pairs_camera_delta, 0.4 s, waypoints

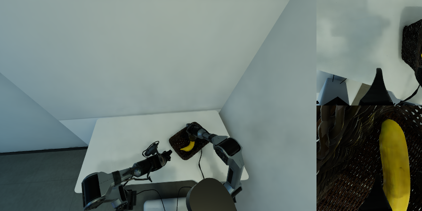R 276 276 958, 25 53 81, 95 4 -32, 56. L 32 342 762, 23 34 91, 75 -66 5, 56. Camera 962, -3 -65 -76

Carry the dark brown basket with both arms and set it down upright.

R: position x=-10 y=-57 z=-79 rotation rx=-3.2 ry=-8.0 rz=-1.7 grip=+1 | L: position x=+84 y=-34 z=+57 rotation rx=+0.0 ry=-0.3 rz=-0.2 grip=-1
